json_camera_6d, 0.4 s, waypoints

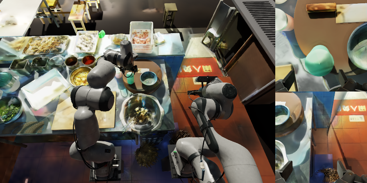R 399 9 983, -2 3 100, 100 0 2, 89. L -74 -157 1271, 2 50 87, 100 5 -6, 89. Camera 1249, 0 -50 -87
{"right": {"position": [0.399, 0.009, 0.983], "rotation": [-0.004, -1.000, 0.025, 1.000, -0.003, 0.020], "gripper": 0.089}, "left": {"position": [-0.074, -0.157, 1.271], "rotation": [0.070, -0.867, 0.492, 0.997, 0.049, -0.056], "gripper": 0.089}}

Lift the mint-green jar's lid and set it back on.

{"right": {"position": [0.399, 0.009, 0.983], "rotation": [-0.004, -1.000, 0.025, 1.000, -0.003, 0.020], "gripper": 0.089}, "left": {"position": [-0.067, -0.165, 1.279], "rotation": [0.059, -0.865, 0.499, 0.998, 0.048, -0.035], "gripper": 0.089}}
